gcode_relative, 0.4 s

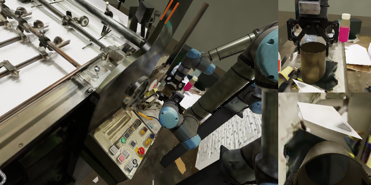R 481 -40 -58, 0 -1 -100, 100 9 0, 78. L 423 191 18, 8 -94 -34, -100 -8 0, 87. Camera 441 919 479, 19 -78 -60, -78 -49 39

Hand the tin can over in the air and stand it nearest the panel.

T1 G91 G1 X0.0 Y0.0 Z0.0 A0.0 B0.0 C0.0 S38.0
T2 G91 G1 X0.0 Y0.0 Z0.0 A0.0 B0.0 C0.0 S87.6
